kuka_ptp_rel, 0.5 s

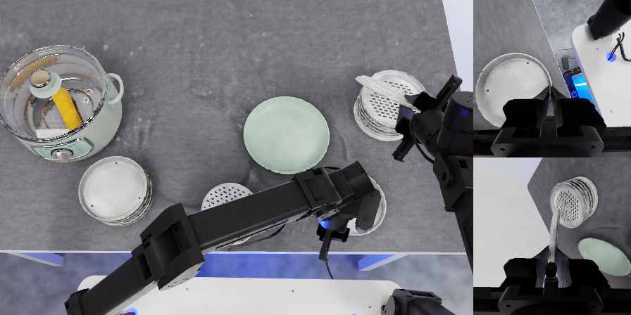R joints -5 71 53 -16 -9 111, 383 -309 211, 83 9 -54, -53 41 -74, 9. L joints -66 137 117 -51 18 42, 173 -208 35, -15 -41 -90, -93 35 -1, 2. Camera -1 -3 884, 37 2 -93, 0 -100 -2

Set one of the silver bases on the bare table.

R: GRIP(0.0)
L: PTP_REL {A1 0.00, A2 0.01, A3 -1.82, A4 1.75, A5 0.08, A6 0.05}
L: GRIP(0.0)
